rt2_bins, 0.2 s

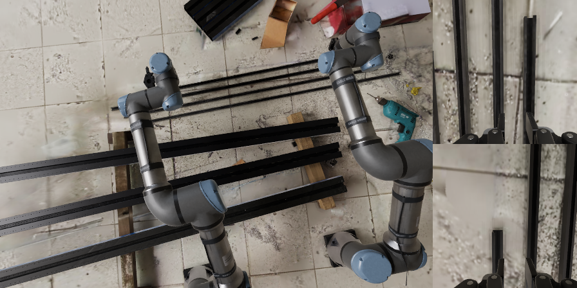R 859 -491 45, -1 0 -100, -100 2 1, 27. L 881 255 49, 0 -1 -100, 100 -3 0, 27. Camera 487 147 1198, 9 -2 -100, -23 -97 0

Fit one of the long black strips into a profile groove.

0 125 119 128 128 128 128 179 125 127 128 128 128 128 178
